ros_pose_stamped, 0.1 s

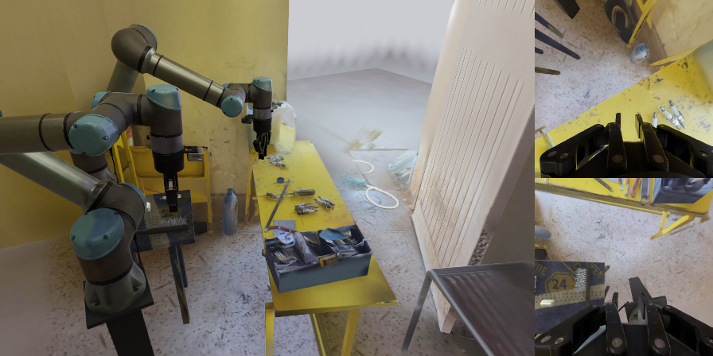R 192 -255 190, -6 1 -100, -22 -98 0, 36. L 651 98 76, 0 0 -100, 78 63 0, 26. Camera 66 -1050 728, 40 76 -51, 88 -47 0
right_pose: {position: {x: 0.1922, y: -0.2553, z: 0.1903}, orientation: {x: -0.993, y: 0.111, z: 0.032, w: 0.002}}
right_gripper: {position: 0.0360}
left_pose: {position: {x: 0.6514, y: 0.0983, z: 0.0761}, orientation: {x: 0.430, y: 0.903, z: 0.000, w: 0.000}}
left_gripper: {position: 0.0260}

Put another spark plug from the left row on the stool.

right_pose: {position: {x: 0.1951, y: -0.2624, z: 0.1925}, orientation: {x: -0.993, y: 0.112, z: 0.033, w: 0.001}}
right_gripper: {position: 0.0361}
left_pose: {position: {x: 0.7182, y: 0.1020, z: 0.0581}, orientation: {x: 0.435, y: 0.900, z: 0.000, w: -0.001}}
left_gripper: {position: 0.0258}
